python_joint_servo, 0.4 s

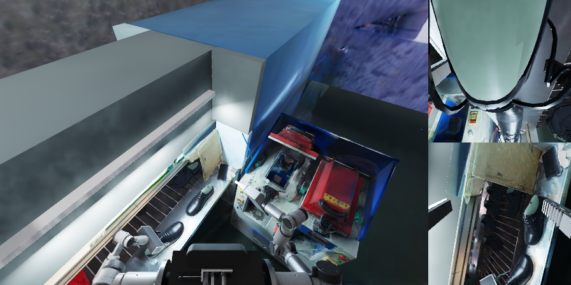R joints 133 -96 -87 -127 28 110 58, 433 -139 377, 74 51 -43, -13 -52 -84, 92. L joints -66 -63 96 -131 149 -79 22, 278 331 17, 30 -29 -91, 70 71 0, 91. Camera -52 8 1267, 68 0 -73, 0 -100 0
right.servo_j([2.325, -1.671, -1.512, -2.216, 0.488, 1.923, 1.008])
right.gripper.move(0.092)
left.servo_j([-1.160, -1.100, 1.681, -2.295, 2.596, -1.377, 0.385])
left.gripper.move(0.091)

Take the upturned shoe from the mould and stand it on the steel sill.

left.servo_j([-1.201, -1.076, 1.664, -2.359, 2.557, -1.467, 0.338])
left.gripper.move(0.092)
